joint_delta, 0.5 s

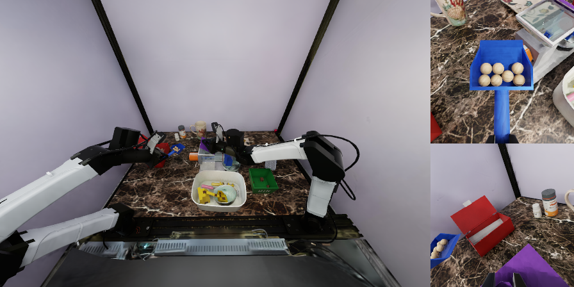R joints 55 107 70 31 -1 20, 330 65 233, 57 81 -13, 74 -57 -34, 16. L joints -25 49 49 -40 11 10, 235 252 221, 59 -49 -64, -64 -77 -1, 12. Camera -170 14 643, 76 -1 -65, -1 -100 0

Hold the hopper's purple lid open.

R484519403760472609495 L385612588486491505488
